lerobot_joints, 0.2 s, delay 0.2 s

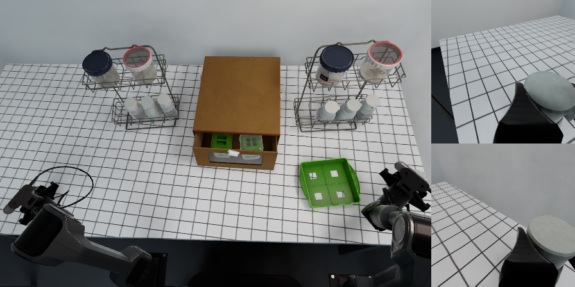R joints -10 101 -23 41 -57 -9, 324 -490 100, 64 -70 -32, -74 -68 1, 41. L joints 63 106 -37 1 -40 -1, 179 710 105, 38 85 -37, 91 -41 -1, 41. Camera 1 7 915, 44 12 -89, 10 -99 -9
{"right_j1.pos": -10.3, "right_j2.pos": 100.7, "right_j3.pos": -23.4, "right_j4.pos": 41.0, "right_j5.pos": -56.8, "right_j6.pos": -9.2, "right_grip.pos": 41, "left_j1.pos": 63.0, "left_j2.pos": 105.6, "left_j3.pos": -36.9, "left_j4.pos": 1.4, "left_j5.pos": -40.4, "left_j6.pos": -1.2, "left_grip.pos": 41}

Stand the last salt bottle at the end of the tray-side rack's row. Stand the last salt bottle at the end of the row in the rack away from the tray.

{"right_j1.pos": -7.8, "right_j2.pos": 87.6, "right_j3.pos": -26.4, "right_j4.pos": 49.9, "right_j5.pos": -45.5, "right_j6.pos": -22.9, "right_grip.pos": 0, "left_j1.pos": 62.1, "left_j2.pos": 95.6, "left_j3.pos": -39.1, "left_j4.pos": 8.4, "left_j5.pos": -28.4, "left_j6.pos": -6.4, "left_grip.pos": 0}
